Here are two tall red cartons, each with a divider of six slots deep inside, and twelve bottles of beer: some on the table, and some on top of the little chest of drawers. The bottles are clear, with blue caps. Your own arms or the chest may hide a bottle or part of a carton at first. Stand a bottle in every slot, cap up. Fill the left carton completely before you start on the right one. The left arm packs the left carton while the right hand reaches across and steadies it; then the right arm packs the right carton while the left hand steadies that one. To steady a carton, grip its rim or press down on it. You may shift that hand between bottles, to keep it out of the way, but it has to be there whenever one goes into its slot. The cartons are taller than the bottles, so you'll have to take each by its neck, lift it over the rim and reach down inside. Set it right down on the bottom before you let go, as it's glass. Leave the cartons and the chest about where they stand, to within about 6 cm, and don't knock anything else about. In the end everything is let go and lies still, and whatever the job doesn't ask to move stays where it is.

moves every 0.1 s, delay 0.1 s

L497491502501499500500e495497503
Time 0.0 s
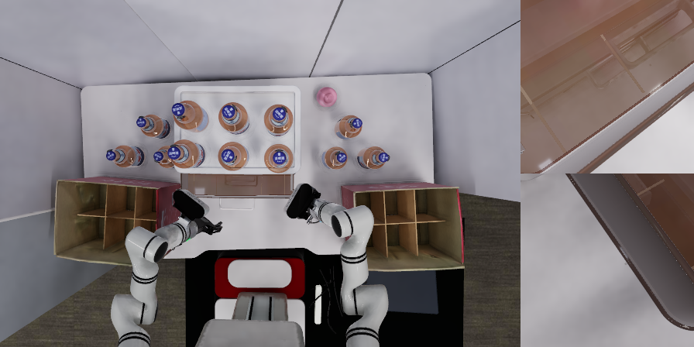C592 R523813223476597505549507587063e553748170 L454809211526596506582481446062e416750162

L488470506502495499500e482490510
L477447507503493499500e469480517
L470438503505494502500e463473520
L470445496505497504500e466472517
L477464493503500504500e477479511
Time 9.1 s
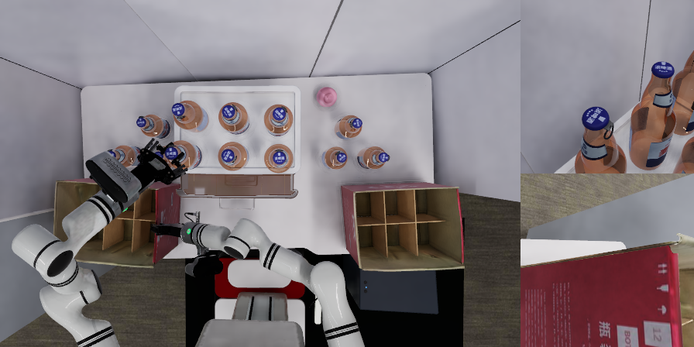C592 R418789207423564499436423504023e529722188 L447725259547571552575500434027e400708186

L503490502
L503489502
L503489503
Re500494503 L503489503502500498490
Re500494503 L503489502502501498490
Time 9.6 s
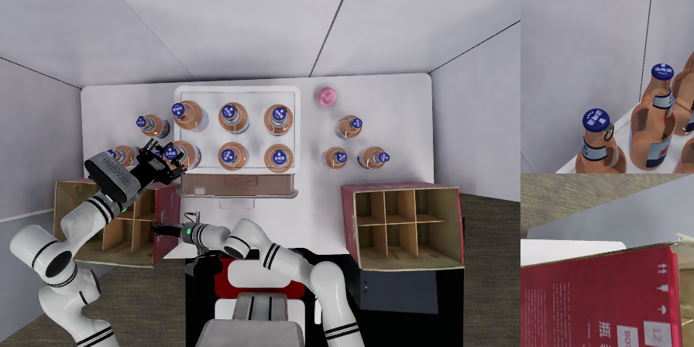C592 R418788207423564499436423504023e529721188 L447724259547571552575500434027e400707186

L503488502503501498490
L503489502503500499490
L503491503
L503492503
L503492503
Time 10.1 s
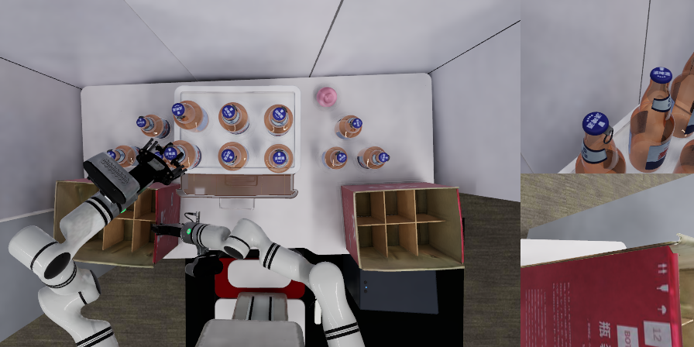C592 R418788207423564499436423504023e529720189 L448723259547571553575500434027e400707186

L503492502
L502494502
L502495502
L501497501
hold
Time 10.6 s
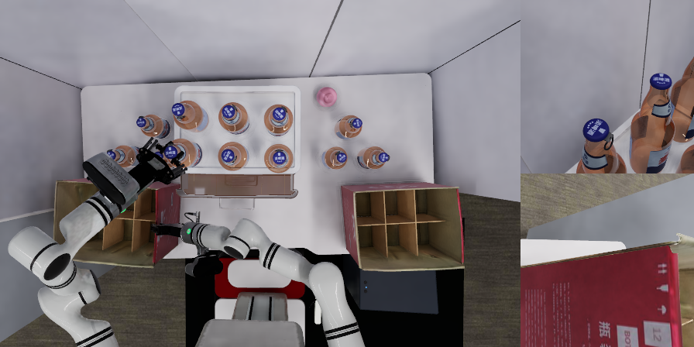C592 R418788207423564499436423504023e529720189 L448721260548569554575501433027e400707186

hold
hold
L495500499500499499490e497501498
L483501496499496497490e489506493
L465503491499492495490e479511486
L447506484498488495490e471516478
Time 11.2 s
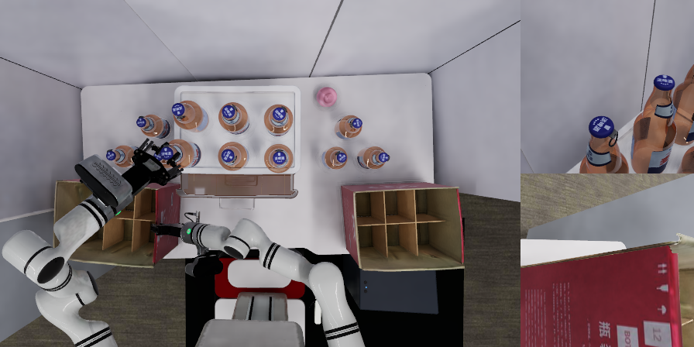C592 R418788207423564499436423504023e529720189 L442720258548567557578497437027e395709182

L435508477498484496490e466518470
L428509470499482497490e463518463
L426510463499481499490e464517457
L427512458498480501490e467513453
L433512455498481504490e471510452
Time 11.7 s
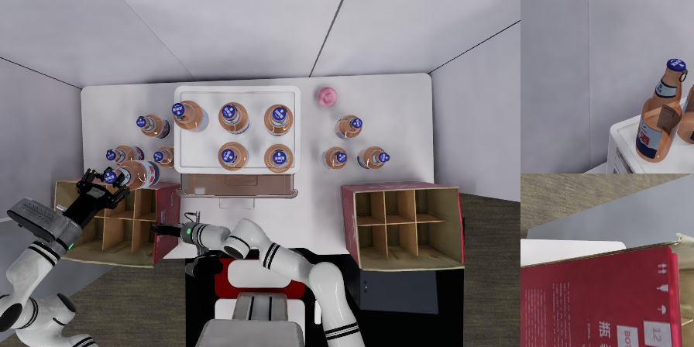C592 R418788207423564499436423504023e529720189 L408723242531566569593492465027e380716165

L441512455498483506490e477506454
L452511459498486506490e482504460
L464509467498489505490e488502468
L478506479498493503490e493500481
L490503491499496501490e497500492
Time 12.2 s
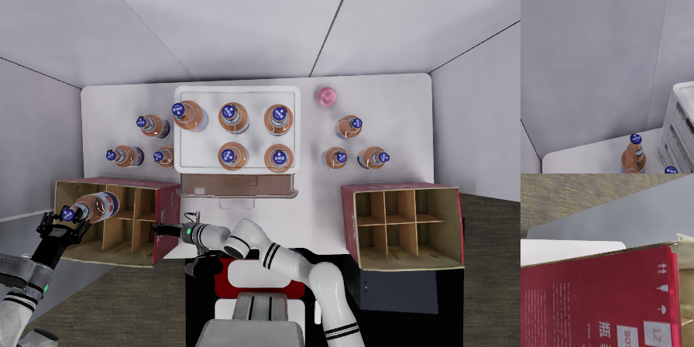C592 R418788207423564499436423504023e529720189 L387727224510569572599500486027e371719148

L497502498
L498502500
L498502500
L498502500
L498502500
L498501500
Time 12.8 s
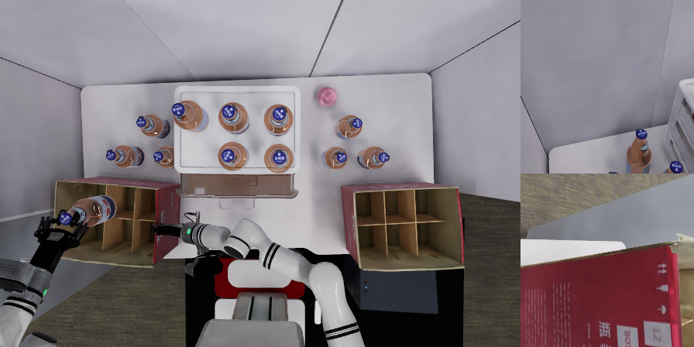C592 R418788207423564499436423504023e529720189 L387727224509569572599500487027e371719147

hold
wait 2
L501502501
L504503502
L504508501e498504487
L502512501e498507482
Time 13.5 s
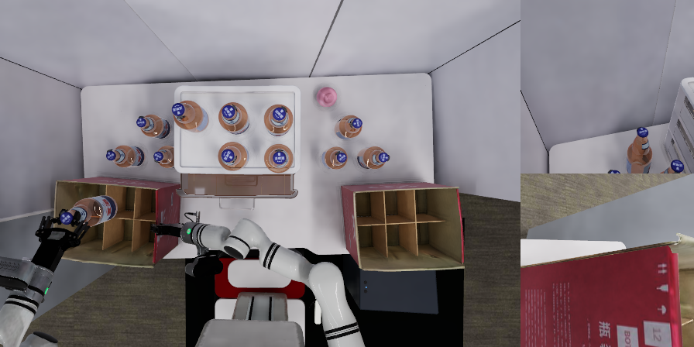C592 R418788207423564499436423504023e529720189 L388729224509569572599500487027e371720146

L499515499
L500515500
L501514501
L501514500
L500515500
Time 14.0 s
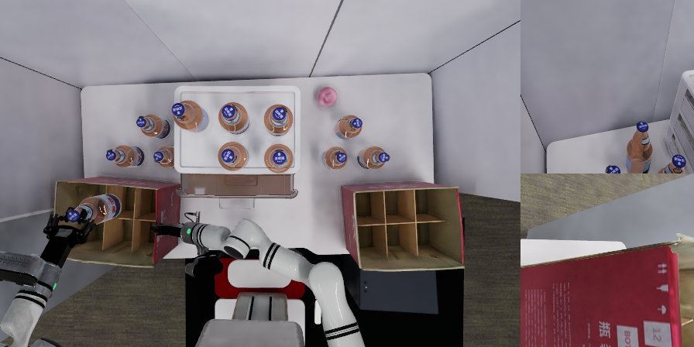C592 R418788207423564499436423504023e529720189 L387736224509569572599500487027e372725141

L500515500
L501510500
L501510500
L501512500
L500515500
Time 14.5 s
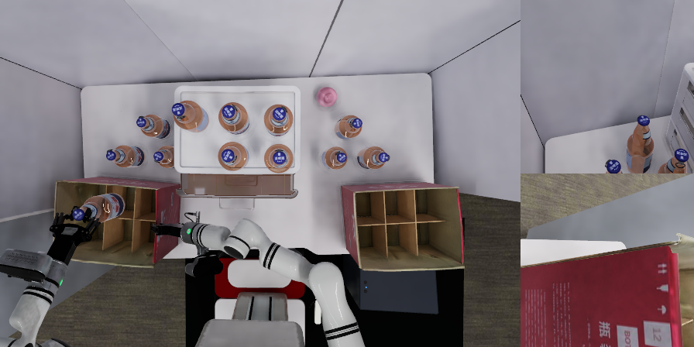C592 R418788207423564499436423504023e529720189 L387743224509569572599500488027e375730138

L501515500
L501514500
L502514500
L502515500
L501514500
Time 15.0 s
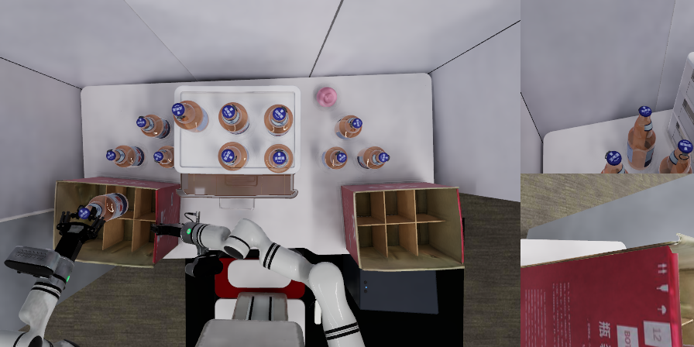C592 R418788207423564499436423504023e529720189 L387751224509569572599500488027e378736135

L501510500
L501510500
L502512501
L502515500
L502515500
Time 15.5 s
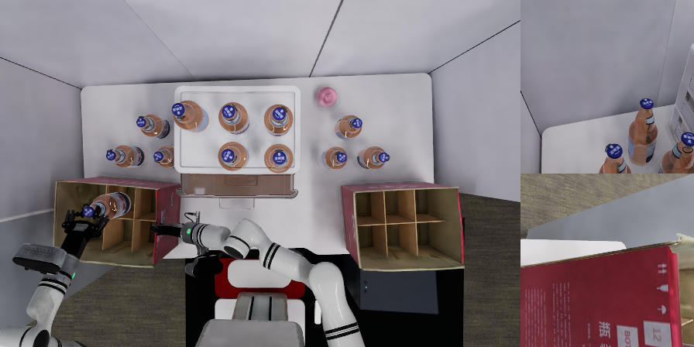C592 R418788207423564499436423504023e529720189 L387757224509569572599500488027e382741132

L502515500
L502514500
L502514500
L502514500
L502510500
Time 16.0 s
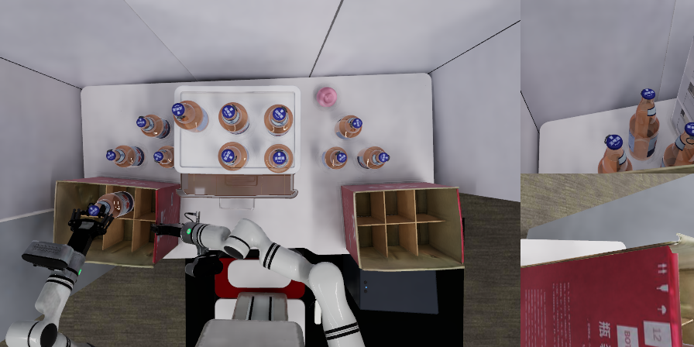C592 R418788207423564499436423504023e529720189 L387765224509569572599500488027e386745129

L503510500
L503512501
L503515500
L503514500
L503514500
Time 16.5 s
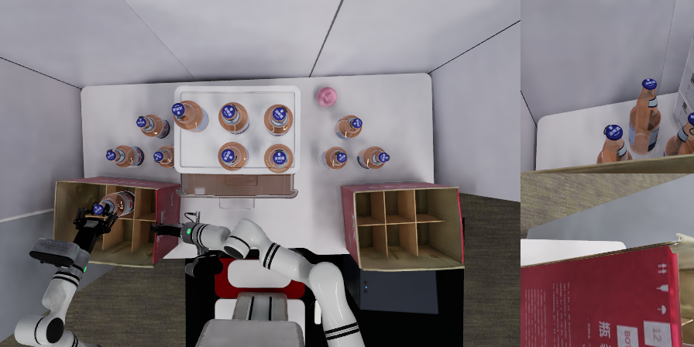C592 R418788207423564499436423504023e529720189 L387771224509569572599500488027e390748127

L503514500
L503514500
L503513501
L503509501
L504510500
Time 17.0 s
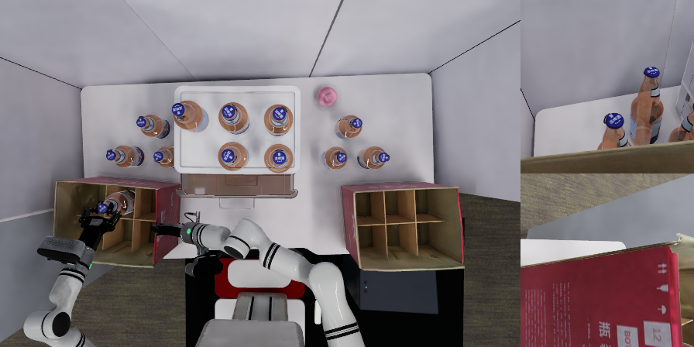C592 R418788207423564499436423504023e529720189 L386778224509569571599500488027e395751124

L504512500
L504514500
L504513501
L504513501
L504514501
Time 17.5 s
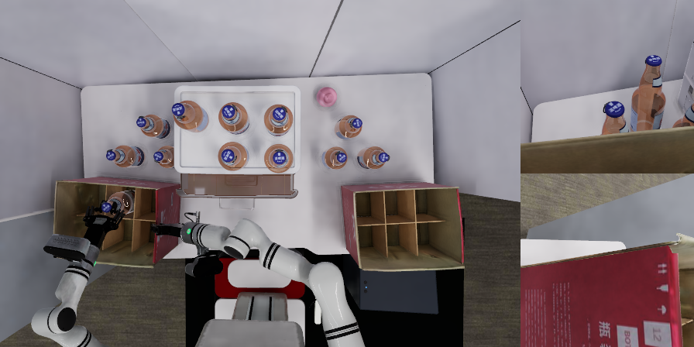C592 R418788207423564499436423504023e529720189 L386785224508569572599501488027e398753123

L504514500
L504513501
L504508501
L504508501
L505510501
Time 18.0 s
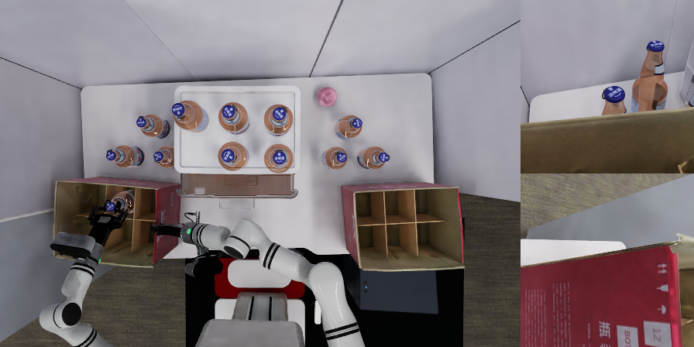C592 R418788207423564499436423504023e529720189 L386792224508569572599501488027e402754121

L505514501
L505514501e501500494
L504506501e498498494
L504503501
L504504502
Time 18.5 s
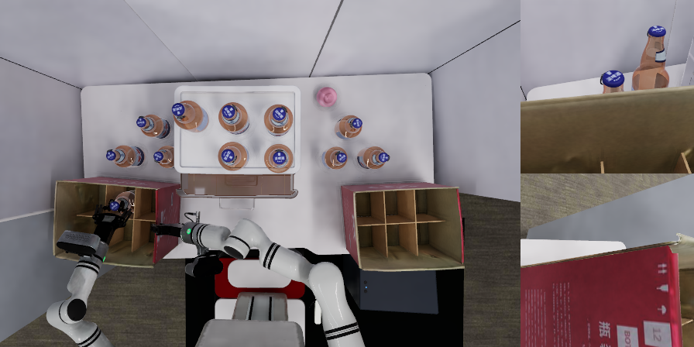C592 R418788207423564499436423504023e529720189 L386798224508570571599501488027e403755120

L505506501
L506505501
L506503500500501498518
L506503499500502499518e497498497
L506503498499502499516e497498497
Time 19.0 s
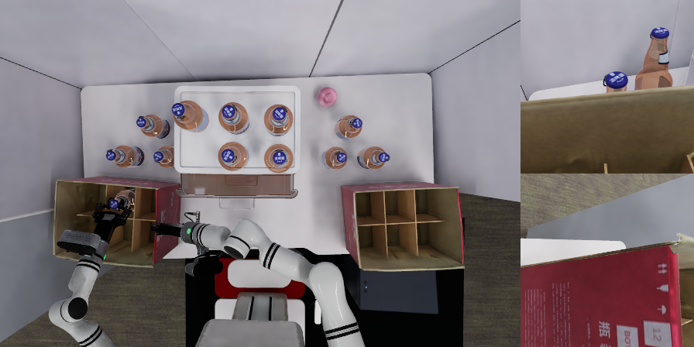C592 R418788207423564500436423504023e529720189 L386798225508568573599501488040e404755119

L505504496
L505504496
L505504496
L503502498
L503496499
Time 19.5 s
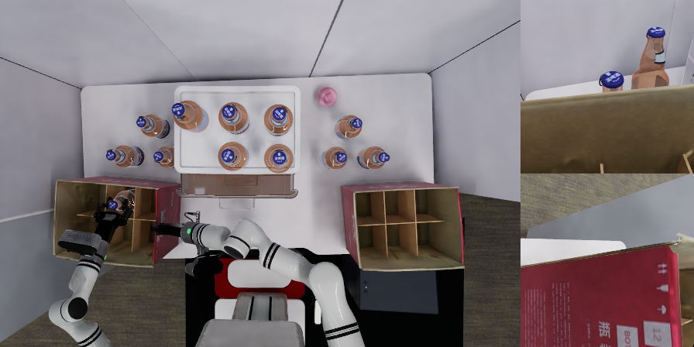C592 R418788207423564500436423504023e529720189 L387799225509569572599500487044e402754119

L502489499
L500485500
L500484501
L501484501
L501483502
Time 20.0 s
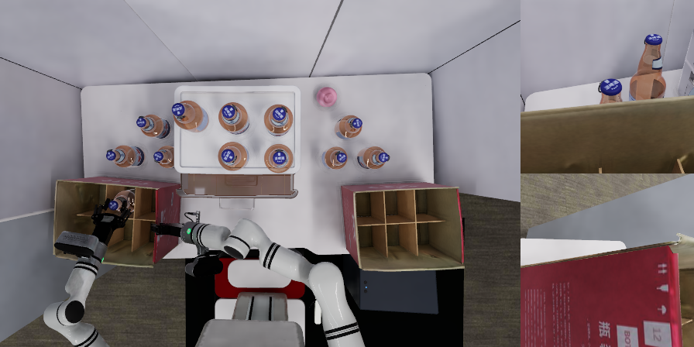C592 R418788207423564500436423504023e529720189 L387793224510569572599499487044e400753119

L501483501
L501484501
L500489500
L500488501
L501486500
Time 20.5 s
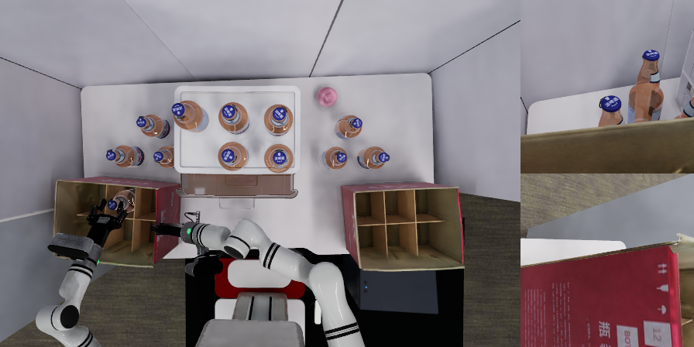C592 R418788207423564500436423504023e529720189 L387787224510569572599499487044e397752120

L500484501
L500485500
L500489501
L501495501
hold
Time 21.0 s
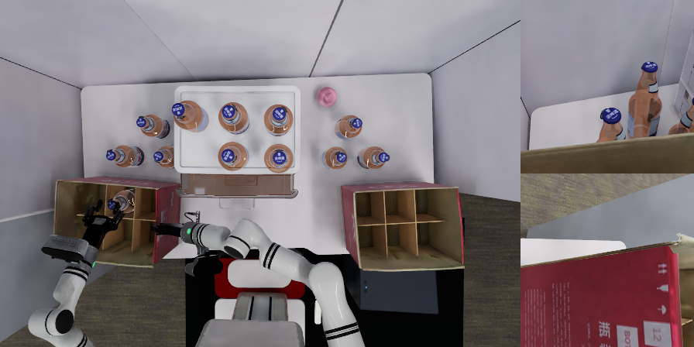C592 R418788207423564500436423504023e529720189 L387781224510569572599500487044e394750122

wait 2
L502499502e500500502
L509497508500502498500e497499508
L518495515499504497500e494498517
L528492522499505496500e492496526
L535488528498506496500e491494534
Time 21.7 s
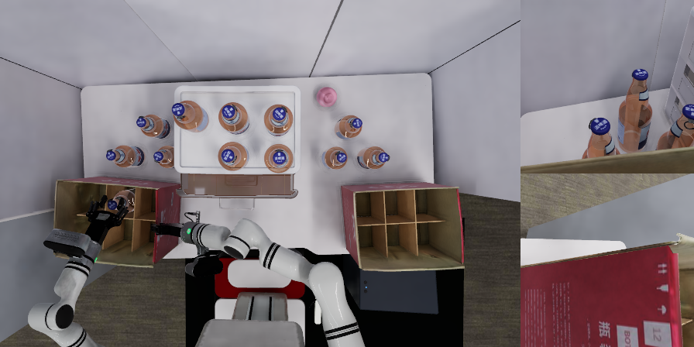C592 R418788207423564500436423504023e529720189 L394779230515569571598495483044e392749129

L540485531497507496500e491491541
L544481532497508497500e492487547
L546477532497508498500e495483550
L546473532497507500500e497477554
L545468530497506502500e501472555
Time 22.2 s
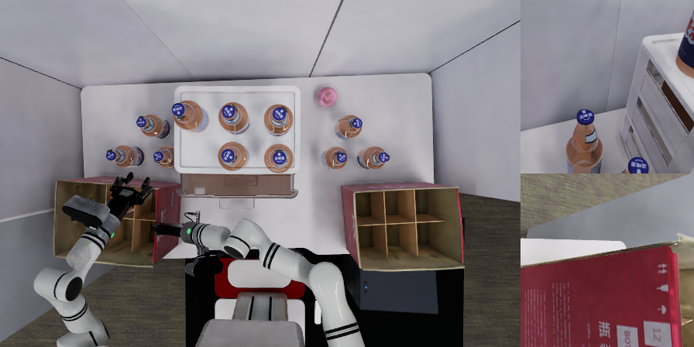C592 R418788207423564500436423504023e529720189 L416769246528572564595487473044e389741151

L543464528498504503500e505467554
L539459527499502504500e509462552
L535456524500501505500e512458548
L531453522501499505500e515456543
L527451519502497505500e518454537
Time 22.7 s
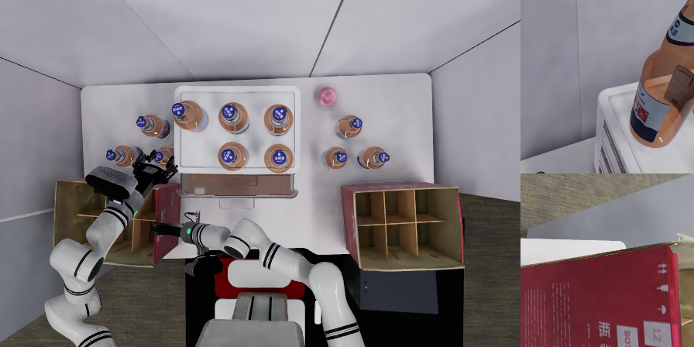C592 R418788207423564500436423504023e529720189 L436749259525575561595491471044e393723175

L523449517503496505500e519455530
L519450513504495504500e519457524
L515453510505494503500e517461517
L511458507505494503500e515466512
L508464506504495502500e513471509
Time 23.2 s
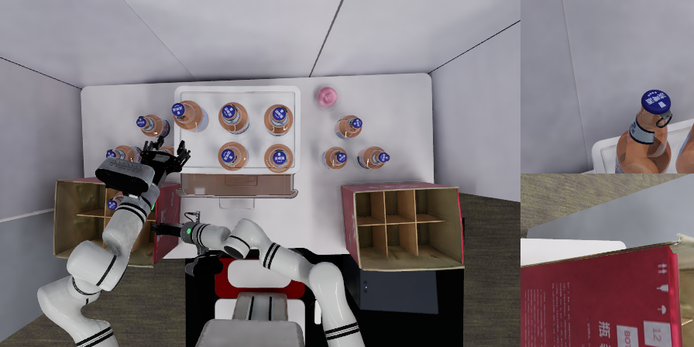C592 R418788207423564500436423504023e529720189 L445726265515572568598498481044e401704187

L506473504504496501500e510479505
L503484502502498501500e505488503
L501494500e503495501
hold
hold
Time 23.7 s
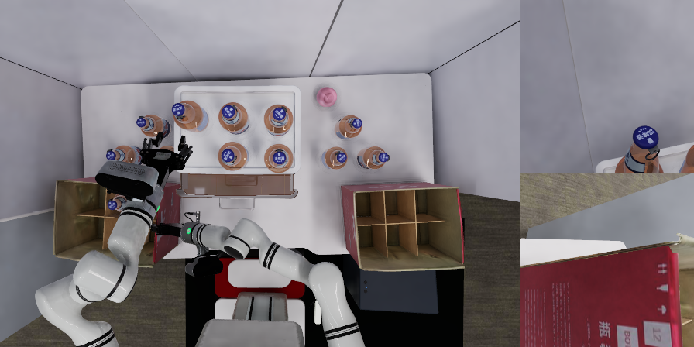C592 R418788207423564500436423504023e529720189 L447718266511570570599500484044e405697189

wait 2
L501503505500500500509
L502506511500500500509
L503507513500500500506
L503507513
L503507513
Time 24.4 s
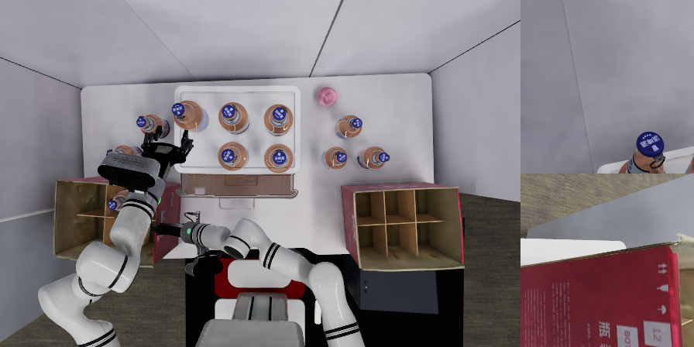C592 R418788207423564500436423504023e529720189 L447720271511570570599500484053e406698190

L503508513
L504507513
L504507513
L503505509
L502505508
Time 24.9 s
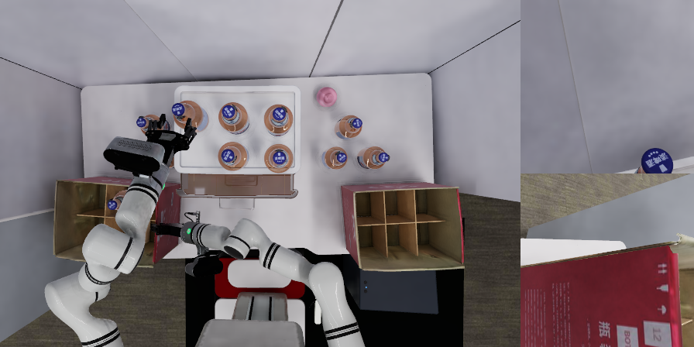C592 R418788207423564500436423504023e529720189 L448724277511570570599500484053e409698191

L502505509
L503505509
L503504508
L502504507
L502504507
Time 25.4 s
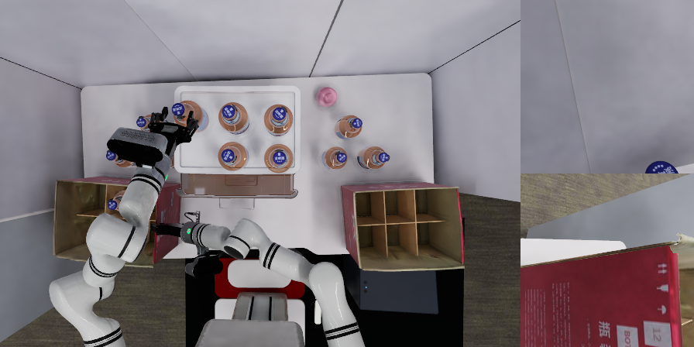C592 R418788207423564500436423504023e529720189 L449725281511570570599500484053e410699191

L502504506
L502503504
L501503503500500500486
L502502504500500500486
L502502505500500500491
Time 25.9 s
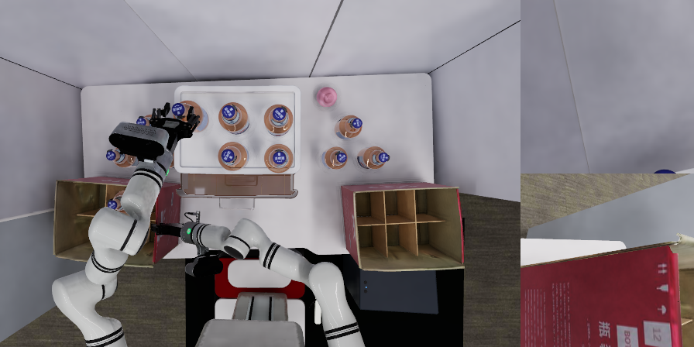C592 R418788207423564500436423504023e529720189 L449727283511570570599500484041e412699192

L502502503
L501502501500500500460
L500501500500500500460
L500501500500500500473
L500501500500500500473
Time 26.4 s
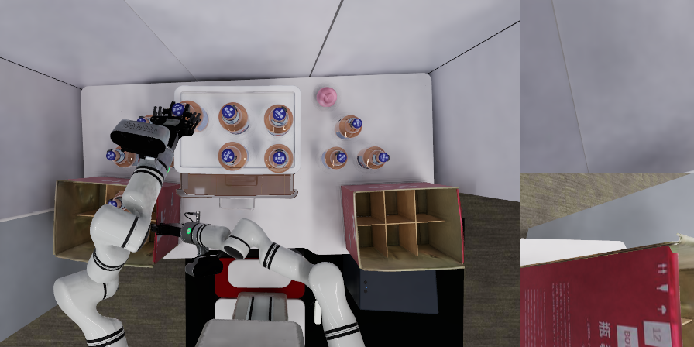C592 R418788207423564500436423504023e529720189 L450727284511570570599500484027e412698192

L500501500500500500473
L500495500
L500489500
L500485500
L501486502
L502487503
L502490503
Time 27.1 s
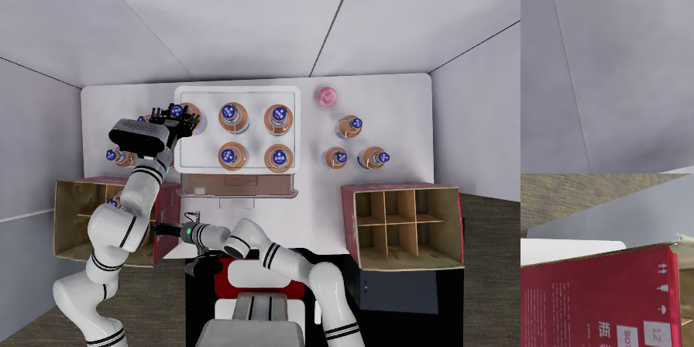C592 R418788207423564500436423504022e529720189 L449726283511572569599500485027e413697192

L502490503
L501490504
L501490504
L501492503
L501495502
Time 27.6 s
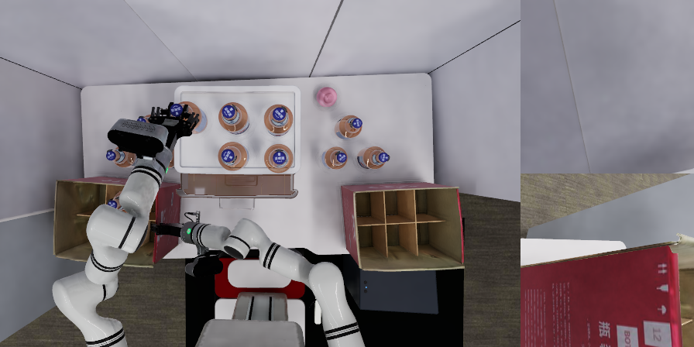C592 R418788207423564500436423504022e529720189 L449724283511571570599500484027e413696192

L500497501
L500498501
hold
hold
hold
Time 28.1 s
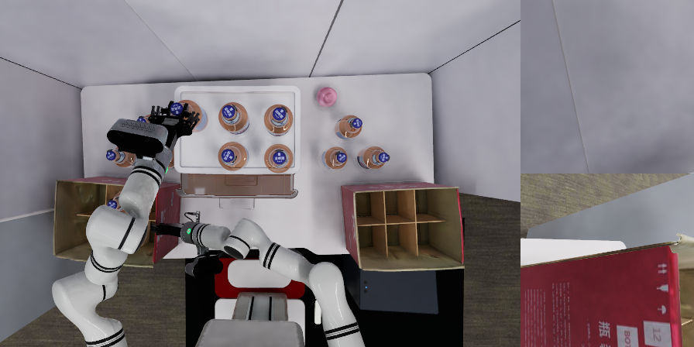C592 R418788207423564500436423504022e529720189 L449723284511570570599500484027e412696192

hold
L499499500e499500500
L495497499500498499490e496498499
L489493496501495498490e491495498
L482492493501493498490e486493496
L475493491500491498490e482491494
L469493488499488497490e480488492
L466493484499487497490e477486490
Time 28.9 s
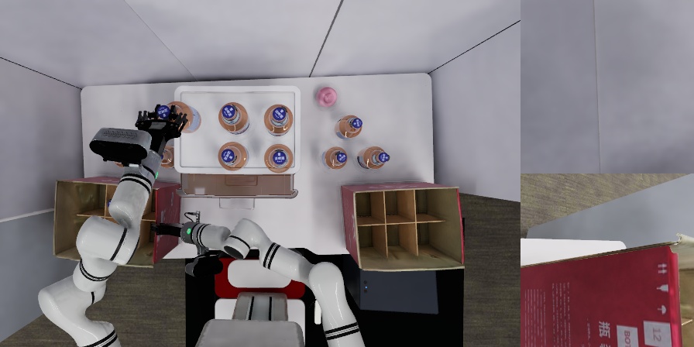C592 R418788207423564500436423504022e529720189 L441718280505569573600494499027e405692189

L462496480499485497490e475485487
L456500476498483498490e473484485
L452504472498482499490e473483482
L448507467497480499490e473482479
L444511463496479499490e474482477
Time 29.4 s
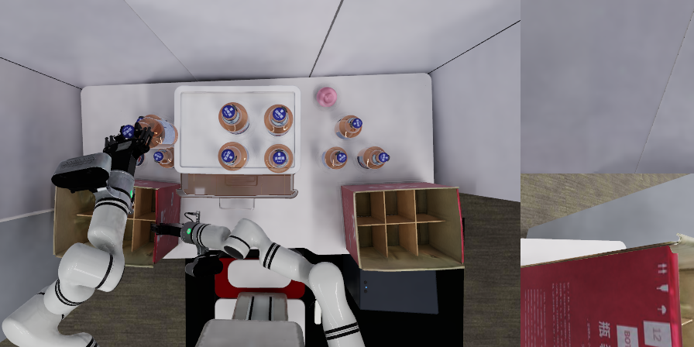C592 R418788207423564500436423504022e529720189 L421717268488570570595488528027e393683181

L441514458496478500490e475481475
L438516453496476502490e477481473
L436517448495475502490e481480472
L436517444495474503490e483481471
L437516440496474504490e486482471
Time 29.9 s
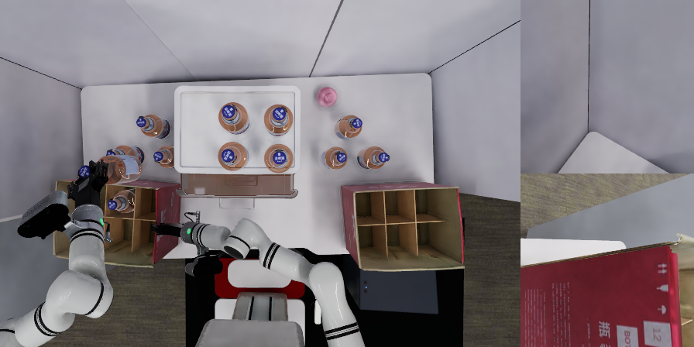C592 R418788207423564500436423504022e529720189 L393725244462574556575490565027e383674168

L440514438496474504490e488483472
L443510437496475505490e491484473
L449507439497477505490e493486475
L455505442497479505490e495487477
L461503447497481505490e497489481
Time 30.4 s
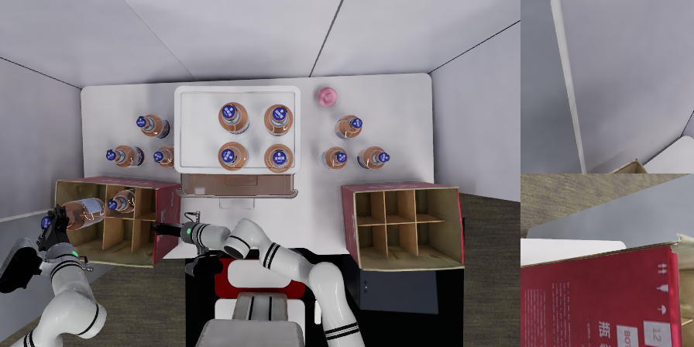C592 R418788207423564500436423504022e529720189 L370730215440573533545496589027e379666156

L468501455498484505490e499492485
L476500465498487504490e499494490
L484500477498492503490e500497494
L490499487498496503490e500499498
L493499493499497502490
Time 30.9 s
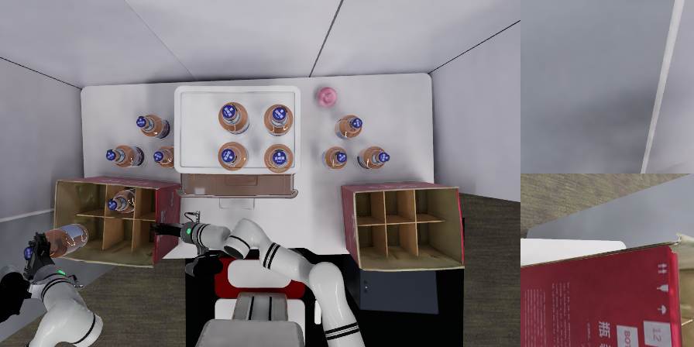C592 R418788207423564500436423504022e529720189 L362731202433571522531499595027e378663150

L494498495499498502490
L494498495
L494498495
L494498495
L495498496
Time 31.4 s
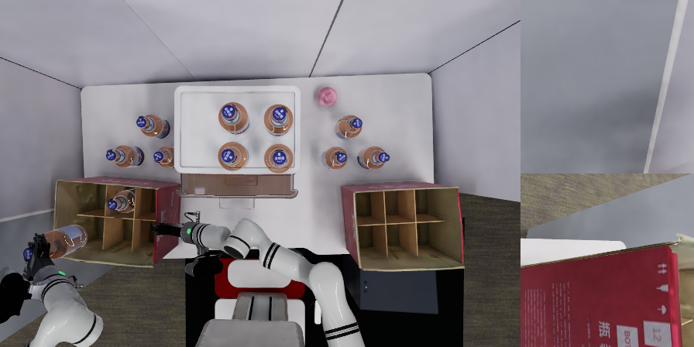C592 R418788207423564500436423504022e529720189 L361730201432570521530500595027e378663150

L497499497
L498500499
L499500499
hold
hold
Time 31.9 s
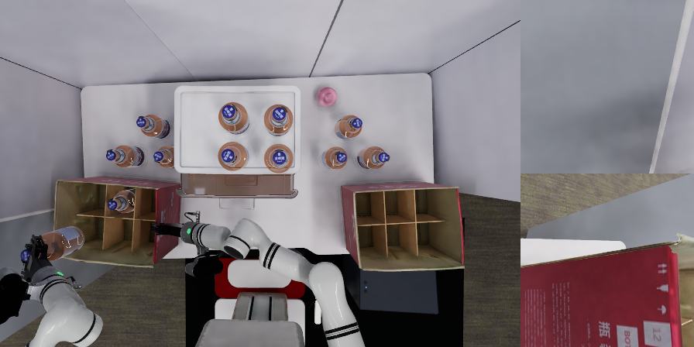C592 R418788207423564500436423504022e529720189 L360730201432570520529500596027e378663150

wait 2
L500502500
L500504500
L500509501
L501513501
L501515501
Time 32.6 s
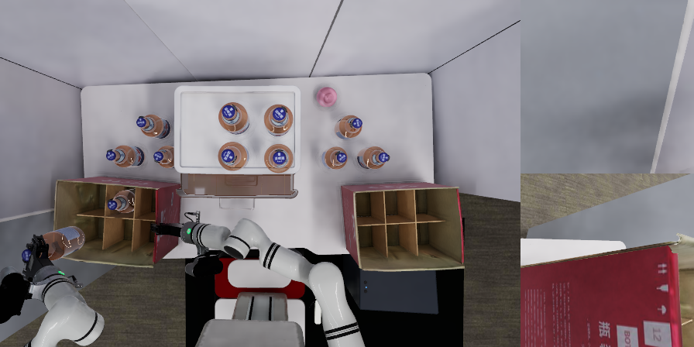C592 R418788207423564500436423504022e529720189 L360733201431570520529500596027e378664151

L500516500
L500516500
L501516500
L501515500
L500515500
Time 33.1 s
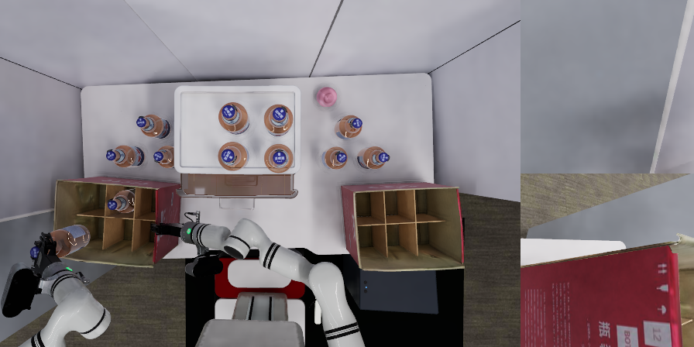C592 R418788207423564500436423504022e529720189 L360741201432570520529500596027e377667154

L500511500
L500511500
L500513500
L500516500
L501516500
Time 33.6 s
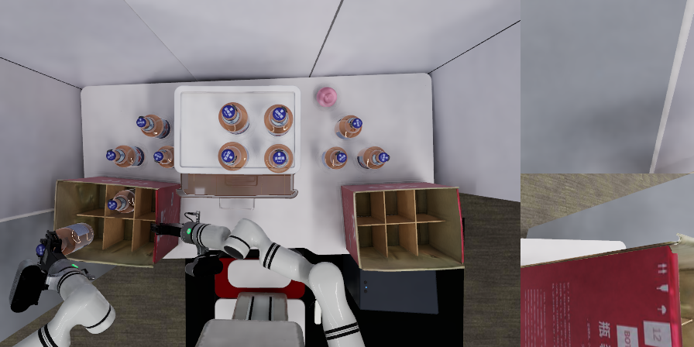C592 R418788207423564500436423504022e529720189 L360747201432570520529500596027e376671157

L501515500
L500516499
L500516499
L500516499
L500511500
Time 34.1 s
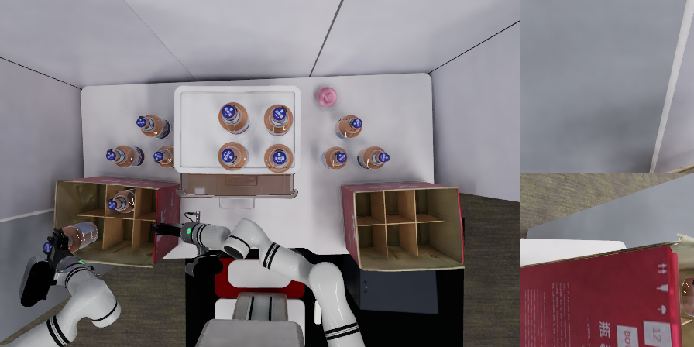C592 R418788207423564500436423504022e529720189 L360755201432570521529500596027e376676160

L500511499
L500513499
L500516499
L500516499
L500515499
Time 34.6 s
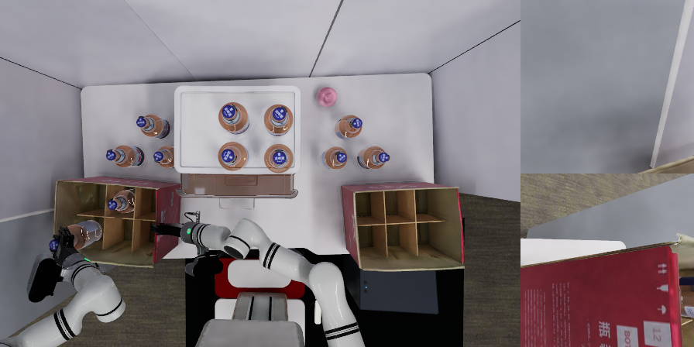C592 R418788207423564500436423504022e529720189 L360761201432570521529500596027e375681162

L500515499
L500516499
L500516499
L500512499
L500511498
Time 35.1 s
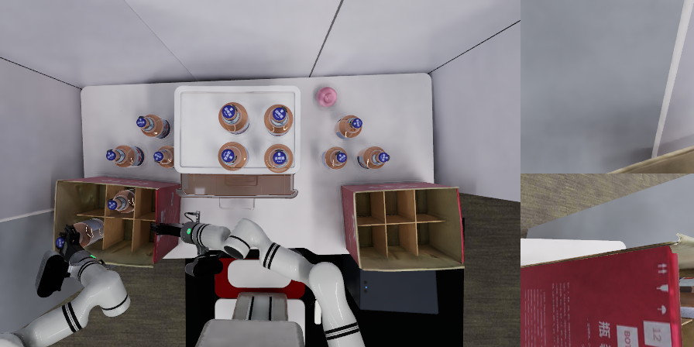C592 R418788207423564500436423504022e529720189 L361768201432570521529500596027e375687164

L499513499
L499516498
L500516498
L500515498
L500515499
